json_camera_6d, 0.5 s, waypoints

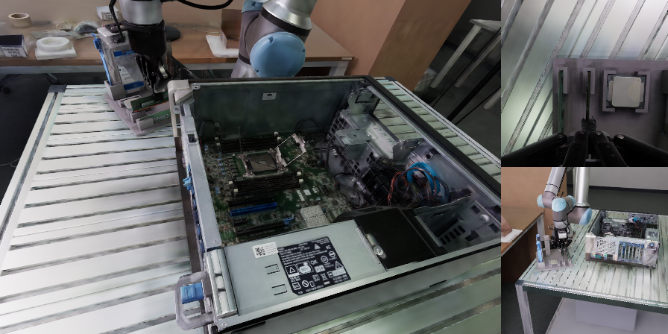R -234 -179 626, -12 68 72, -67 -59 44, 2. Camera 417, 13 -68 -72
{"arm": {"position": [-0.234, -0.179, 0.626], "rotation": [-0.728, 0.431, -0.533, -0.674, -0.591, 0.443], "gripper": 0.002}}

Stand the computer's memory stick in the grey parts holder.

{"arm": {"position": [-0.234, -0.176, 0.629], "rotation": [-0.729, 0.431, -0.532, -0.673, -0.592, 0.443], "gripper": 0.000}}
